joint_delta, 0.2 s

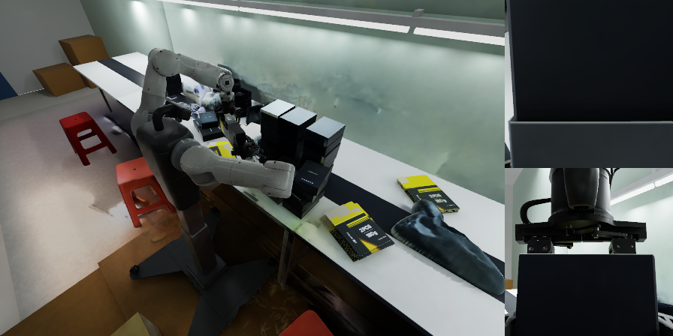R joints -161 23 118 -126 64 -56 -2, 343 -37 312, 41 87 26, 90 -43 0, 53. L joints -63 -89 79 -92 -85 -16 -60, 410 105 294, -7 -17 -98, -90 44 -1, 58. Camera -295 -755 974, 52 52 -67, 69 -72 -1

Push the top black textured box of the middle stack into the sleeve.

R515497498491510521504459 L500500500500500500500489
